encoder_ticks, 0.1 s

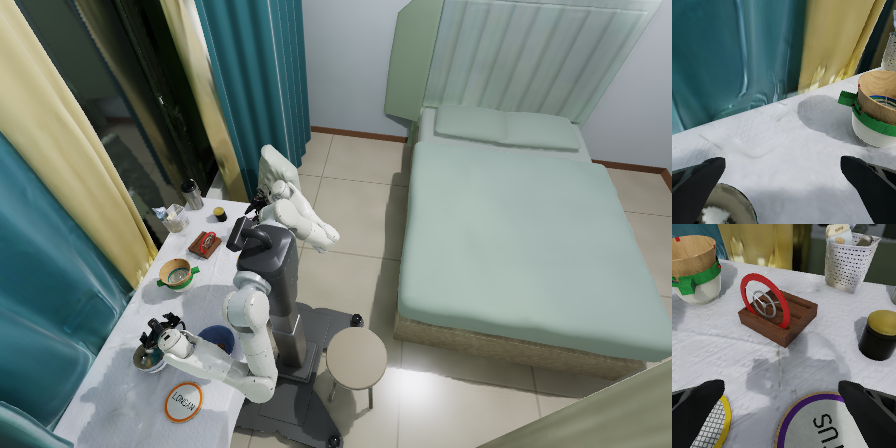R joints -128 -77 149 -121 6 29 73, 250 -400 144, 75 32 -58, 38 -93 -3, 82. L joints 108 -58 -108 -130 -22 52 -31, 415 218 192, 74 -43 -52, -49 -87 2, 82. Camera -374 658 1519, 10 -62 -78, -99 -16 0
595,1175,3747,669,2119,2381,2883,82,3272,1391,825,573,1794,2637,1700,82

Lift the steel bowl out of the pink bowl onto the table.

595,1175,3747,669,2119,2381,2883,82,3211,1497,920,594,1672,2657,1800,82
